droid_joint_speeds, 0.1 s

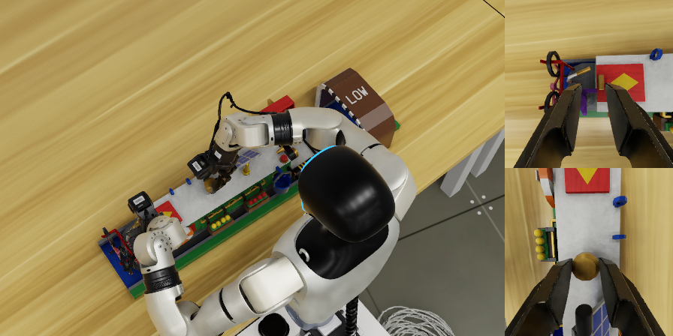R joints -72 -15 62 23 23 56 53, 310 44 136, 2 39 -92, 100 -5 0, 28. L joints -19 50 -4 -14 -102 73 59, 310 203 150, 59 -2 -81, -6 -100 -1, 24. Camera -308 417 1554, 37 -29 -88, -62 -79 0

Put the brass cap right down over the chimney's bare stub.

[0.02, 0.01, 0.00, 0.01, -0.01, -0.01, -0.02, 0.79, 0.00, 0.00, 0.00, 0.00, 0.00, 0.00, 0.00, 0.71]
